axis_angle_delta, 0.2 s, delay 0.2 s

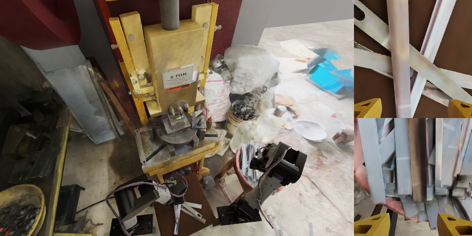R 236 -503 652, 5 -5 -100, -43 -90 2, 38. L 109 48 628, 6 -16 -99, 6 -99 16, 54. Camera -64 29 1603, 64 -4 -77, -9 -100 -3

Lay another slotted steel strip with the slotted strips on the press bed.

right position: 0.0 0.0 0.0; rotation: 0.73 0.53 -0.42 0.1
left position: -0.1 0.6 -5.0; rotation: 0.91 0.41 -0.10 9.6; gripper: 5.4
